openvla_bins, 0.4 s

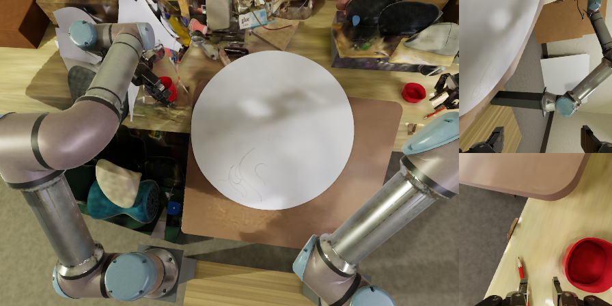R 759 -185 1005, -5 34 94, -26 -91 32, 31. L -197 -171 908, 75 66 5, 20 -15 -97, 88. Camera 982, -7 -36 -93

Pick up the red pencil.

131 132 127 127 130 116 88 128 128 128 128 128 128 255
